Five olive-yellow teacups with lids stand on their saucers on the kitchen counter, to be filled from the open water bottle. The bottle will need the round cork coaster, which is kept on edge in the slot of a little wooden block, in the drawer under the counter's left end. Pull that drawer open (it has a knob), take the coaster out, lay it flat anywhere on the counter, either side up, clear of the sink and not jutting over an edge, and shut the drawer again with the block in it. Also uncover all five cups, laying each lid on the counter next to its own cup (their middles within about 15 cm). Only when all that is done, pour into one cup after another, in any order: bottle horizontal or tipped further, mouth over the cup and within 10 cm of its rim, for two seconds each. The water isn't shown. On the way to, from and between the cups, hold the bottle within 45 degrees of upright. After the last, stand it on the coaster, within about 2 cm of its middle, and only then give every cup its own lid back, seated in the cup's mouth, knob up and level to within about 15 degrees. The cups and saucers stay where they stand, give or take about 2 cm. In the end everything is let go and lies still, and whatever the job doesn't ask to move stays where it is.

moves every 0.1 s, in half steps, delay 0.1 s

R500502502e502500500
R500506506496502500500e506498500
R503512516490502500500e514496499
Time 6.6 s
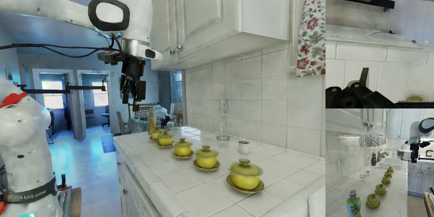C505 R467513391481597518444475579088e364441352

R505518526484504501500e522492497
R508526538478506499500e534490498
R510532548472508497500e542488500
R511538558466508496500e548486502
R511542566464508492500e554484505
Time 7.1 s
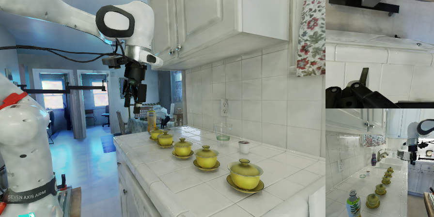C505 R467517398480598507446483583088e369439352

R510546576461508488500e559482511
R506548584459508482500e561482517
R500548592461508478500e561484523
R495548602463508472500e561484529
R487548609466506468500e560484535
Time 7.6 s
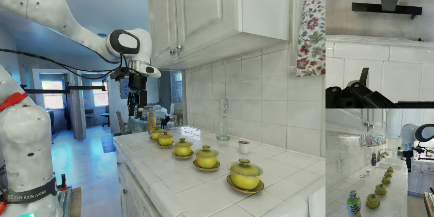C505 R466526415490598484449509586088e379436355

R479550615470504461500e558486541
R470550622474502457500e552488548
R460550628480500455500e549490554
R448550631486498453500e541490560
R436550631494496452500e533492563
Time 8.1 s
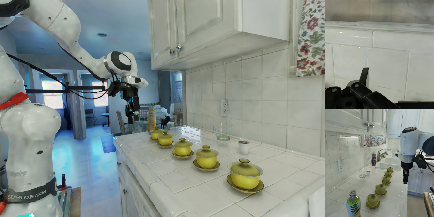C505 R459535438514594468455535582088e388434362

R424548630500494452500e525494565
R412548626506492454500e519496563
R402546621512490457500e511498562
R393546611516488461500e505500560
R387546601518486465500e497502556
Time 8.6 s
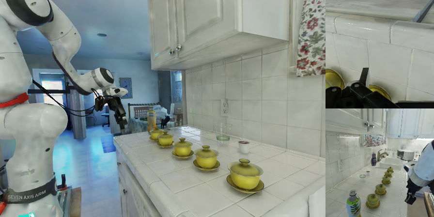C505 R440544462542587473461544581088e392433374

R384544590521484471500e492502552
R386542577523484475500e488504549
R391538565523486479500e486504543
R400534553521488483500e486504537
R410530542519488487500e485504531
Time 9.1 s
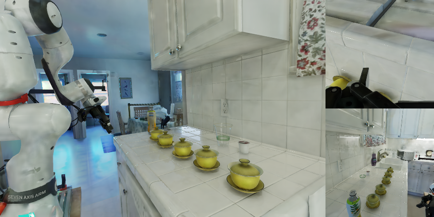C505 R417552477557581489459540582088e390434382

R425526534518490489500e487504525
R443520525514492493500e489504519
R463514516510494496500e493502512
R482506511506496498500e496502506
R494502506
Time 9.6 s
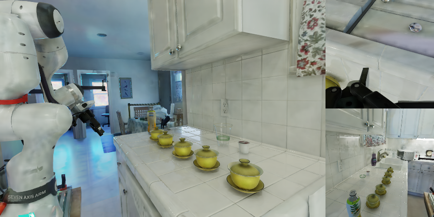C505 R406556481561579498456536583088e388435386

R500500504
R500500504
hold
hold
hold
hold
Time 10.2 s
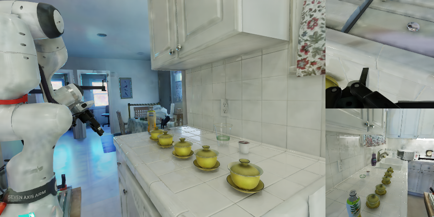C505 R406556482561579499456535583088e388435386

hold
hold
hold
hold
R506528506500500500474
R513556511500500500474
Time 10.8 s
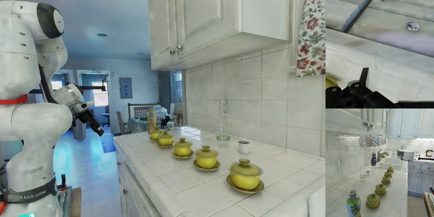C505 R406557482561579500456534583085e388435388

R514558509500502500477
R521574513498502500487
R525582517
R527578521
R529584523
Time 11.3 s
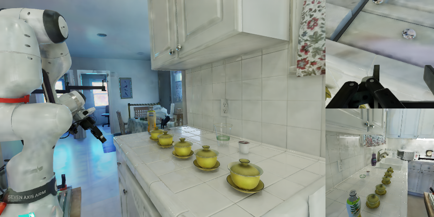C505 R408569483561579500455534583061e387437396

R529588527
R527580531
R530584533
R532588535
R532580533
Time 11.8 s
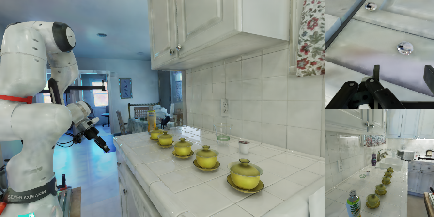C505 R411584485561579500455534583061e387442409

R537578528
R539572526
R537556524
R537548520
R535538520
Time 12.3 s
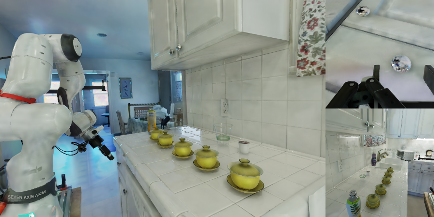C505 R416597487561579499456535583061e387448419

R533532518
R531528517
R529524515
R523518515
R521516515
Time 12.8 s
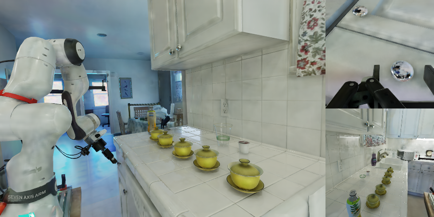C505 R419601487561579499456535583061e388451423

R521516515
R523516515
R525516513
R521514513
R519510513
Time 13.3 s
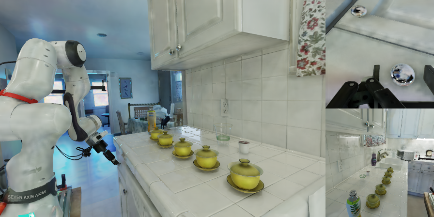C505 R421604487561579499456535583061e388452425

R515506513
R515504513
R515504513
R513504511
R508504508502502500460
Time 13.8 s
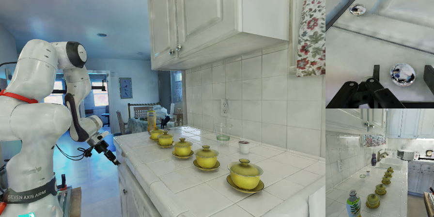C505 R422604488561579499456535583061e388453426

R504502504500500500460
R500500500500500500460
R498500500500500500460
R498498498500500500460
R498498498500500500465
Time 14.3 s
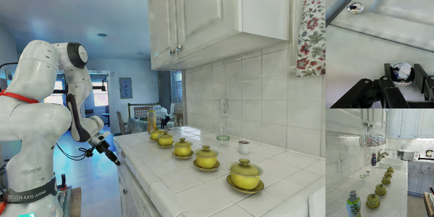C505 R423605489561579500456534583035e389454426

R498498498500500500465
R471498483498502502465
R445498471496502506490
R442498469496504506490
R416498454494504510490
R395498443493506514490
R391498441493506514490
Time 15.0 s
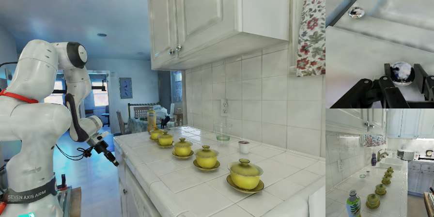C505 R419605487560580498457534583035e388453425

R383498437491506514490
R381498436491504516490
R391498441491504514490
R389498439491504516490
R387498437491504516490
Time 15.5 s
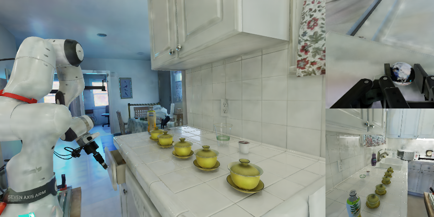C505 R403605479554584493458534584035e385450422

R395498443491504514490
R399498443491502514490
R405498446491502514490
R414498450493502512490
R424498456493502512490
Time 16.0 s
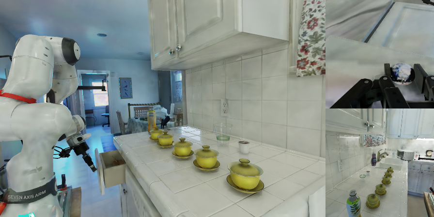C505 R390605472548587489458534584035e383448419

R436498461492500510490
R442498465492500508490
R448498468494500508490
R450498468494500508490
R452498468494500508490
